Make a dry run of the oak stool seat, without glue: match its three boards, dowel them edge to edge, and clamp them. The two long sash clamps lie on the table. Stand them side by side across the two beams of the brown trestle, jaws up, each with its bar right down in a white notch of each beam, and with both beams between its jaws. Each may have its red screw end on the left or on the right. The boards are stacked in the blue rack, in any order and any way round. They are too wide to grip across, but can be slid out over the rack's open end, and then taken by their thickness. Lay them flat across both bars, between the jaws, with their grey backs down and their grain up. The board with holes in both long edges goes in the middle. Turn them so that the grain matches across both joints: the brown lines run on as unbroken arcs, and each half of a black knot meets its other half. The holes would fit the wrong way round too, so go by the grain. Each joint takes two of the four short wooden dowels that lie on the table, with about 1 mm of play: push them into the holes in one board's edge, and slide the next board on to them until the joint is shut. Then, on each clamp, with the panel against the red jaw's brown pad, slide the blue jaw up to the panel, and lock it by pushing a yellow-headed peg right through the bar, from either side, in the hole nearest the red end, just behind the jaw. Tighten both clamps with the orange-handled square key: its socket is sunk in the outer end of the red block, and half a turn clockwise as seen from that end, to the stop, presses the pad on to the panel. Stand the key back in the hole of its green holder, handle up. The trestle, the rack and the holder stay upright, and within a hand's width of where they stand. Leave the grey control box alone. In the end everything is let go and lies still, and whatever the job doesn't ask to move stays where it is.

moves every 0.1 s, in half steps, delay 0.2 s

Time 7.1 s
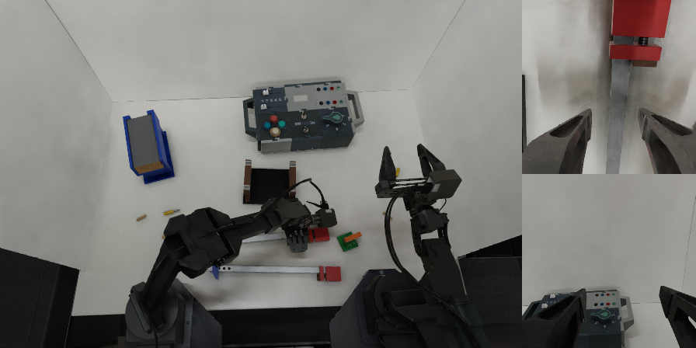C567 R575663334490500600599504510067 L521752306502600501512501401041

L484530491
L484522491
L484518491
L484516491
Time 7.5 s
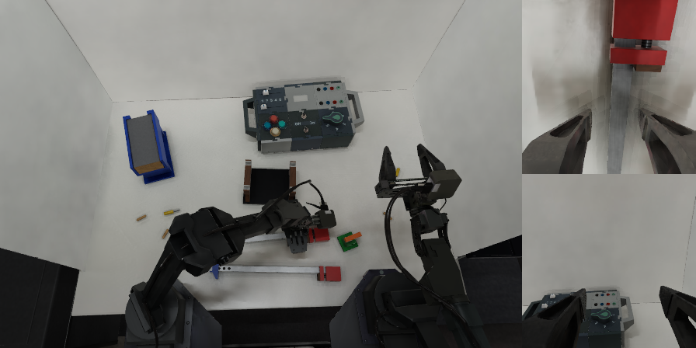C567 R575663334490500600599504510067 L521755306502600501512501401041

L484516491
L484516491
L484514491
L486510495
L490508497
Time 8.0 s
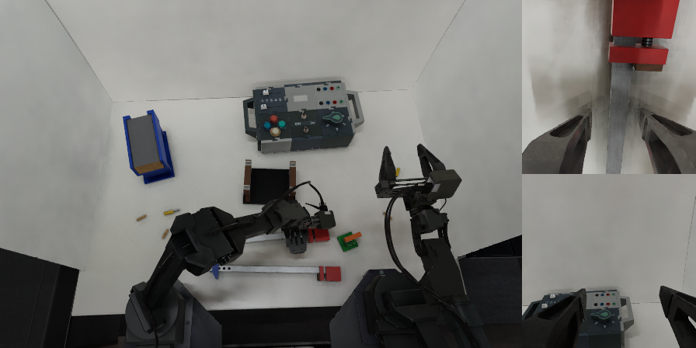C567 R575663334490500600599504510067 L520756306501600501512501401041

L494504500
hold
hold
hold
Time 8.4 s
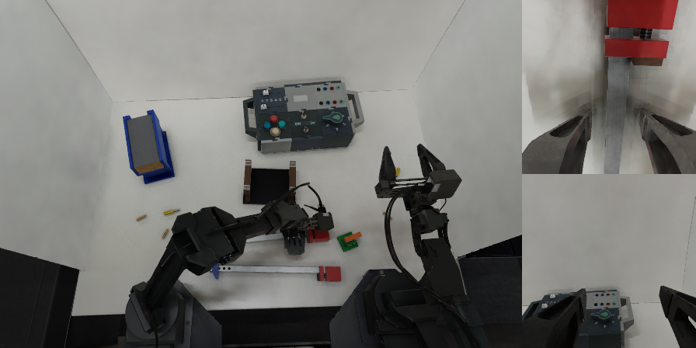C567 R575663334490500600599504510067 L519756305500600500511500401041

L500500500500500500460
L500500500500500500460
L500498500500500498474
L500498500500500498486
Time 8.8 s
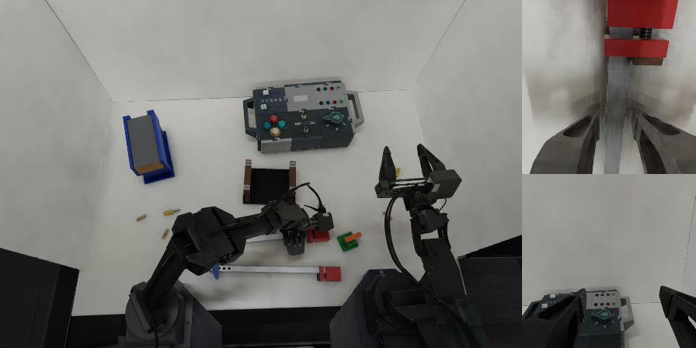C567 R575663334490500600599504510067 L519757305500600500511500401021

L500500500500500500486
L500500500500500500486
L500470500
L500440500
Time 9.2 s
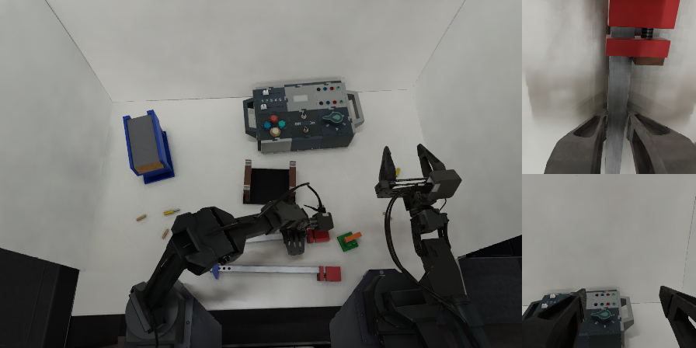C567 R575663334490500600599504510067 L519757305500600500511500401015

L502424502
L508412504
L508408504
L510410507
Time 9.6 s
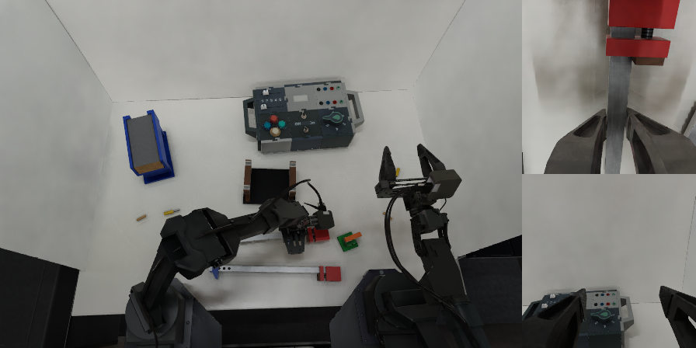C567 R575663334490500600599504510067 L517748304498600499511499401015

L513408511500496492490
L513402511499494488490
L513418511499494488490
R472488492508488504474 L511422515493488482490
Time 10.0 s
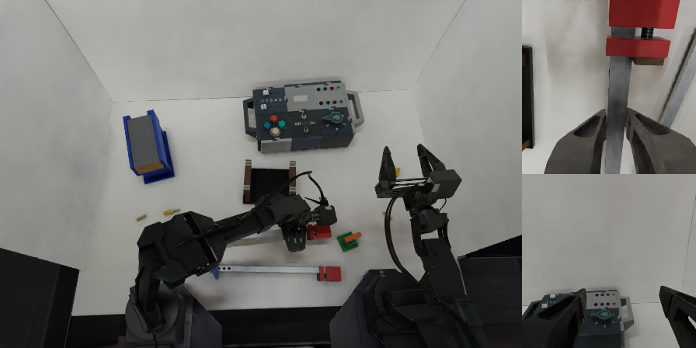C567 R575663334490500600599504510067 L517737304498600497512497401015

R443478485515476511474 L509420515487482475490
R447478487516478509486 L511434517491484479490
R439484484514472509500 L509436517489480477490
R431488484513468513500 L511432513486478473490
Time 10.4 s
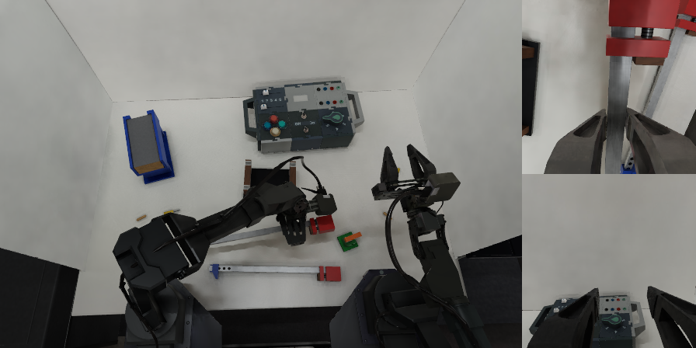C567 R569660332481494598598507519042 L517725305508599490520489403015

R447494487510474507500 L511442511489484477490
R437498484506470506500 L505442514487480475490
R431500484503466510500 L505438510482478473490
R443502487502472506500 L504448508487482479490
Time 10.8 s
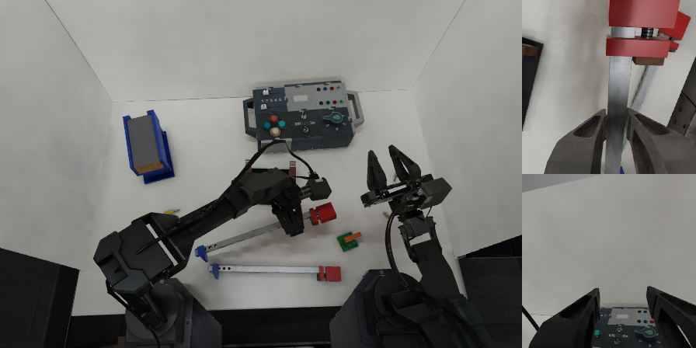C567 R560658330469486594594512533042 L517718306520597484527479406015

R439502484502470508500 L501452510485482477490
R429502482499464510500 L502448506482478473490
R417502477497456512500 L497448512478474469490
R415502477495456512500 L489454523476472469490
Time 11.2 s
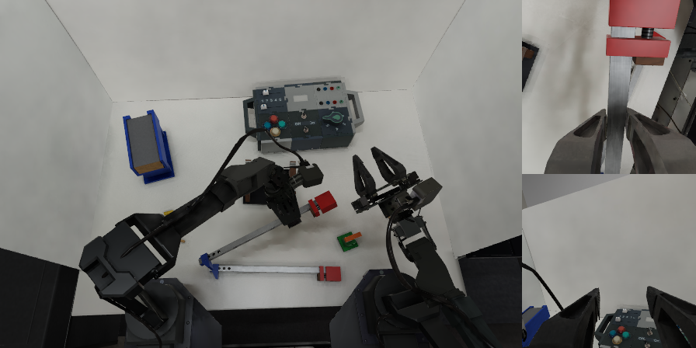C567 R548658328451482585584518552042 L517710306536590477535464413015

R419498477493456512500 L484468529476472467490
R419492477493454512500 L480478531476472467490
R427496480489456511500 L480482533476472467490
R433502482487458509500 L480484533474470468490
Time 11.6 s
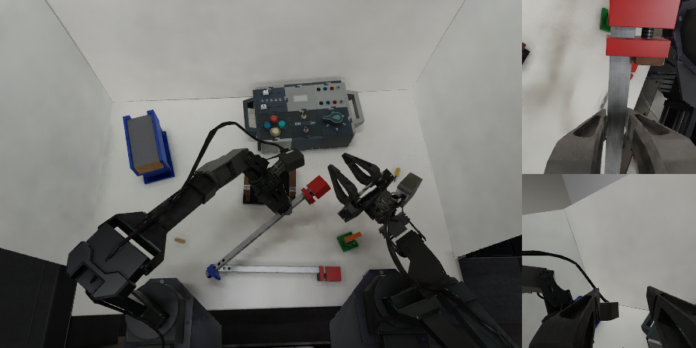C567 R534660324431482571565528570042 L514706311556578472540445426015

R449522485482464507500 L482488531474472468490
R461538488476468507500 L484492529474472468490
R474550492470472506500 L486492527474472466490
R482554497466474506500 L486490527472472466490
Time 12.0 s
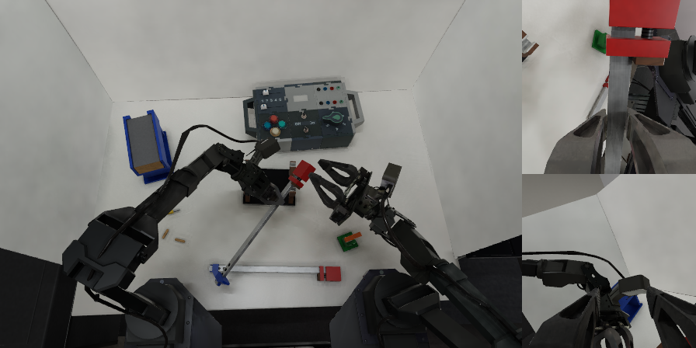C567 R525664321419486557548540578042 L510704315571564472540430440015

R486554497466476504500 L486492525472472466490
R488552495466478504500 L489494523474472466490
R488548497466478506500 L491498519474472468490
R488546497464478506500 L493502520474472468490
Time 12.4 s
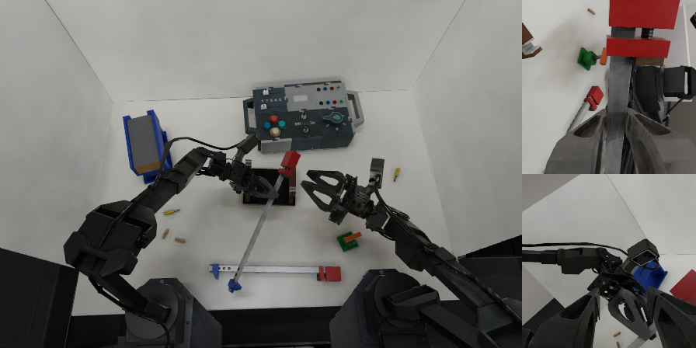C567 R522676319411496545533562571042 L507704319587543478533414461015

R490542499464478506500 L495502518474472466490
R490542499466480506500 L495502516474472466490
R490540497466480506500 L495500514474472466490
R490538497465478508500 L493500512474472466490
